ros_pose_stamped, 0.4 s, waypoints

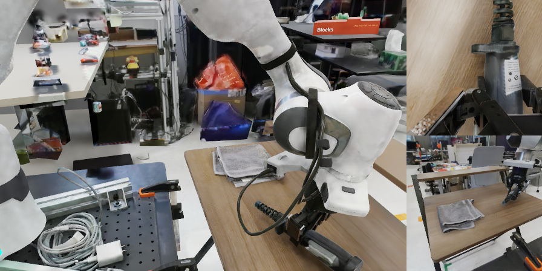R 607 -70 17, -11 21 -97, 88 48 0, 44. Camera 328 -527 497, 13 89 -44, 99 -14 0
pose: {position: {x: 0.6072, y: -0.0696, z: 0.0171}, orientation: {x: -0.505, y: -0.855, z: -0.061, w: 0.101}}
gripper: {position: 0.0443}

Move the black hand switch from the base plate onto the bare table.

pose: {position: {x: 0.6128, y: -0.0757, z: 0.0054}, orientation: {x: -0.511, y: -0.852, z: -0.060, w: 0.101}}
gripper: {position: 0.0040}
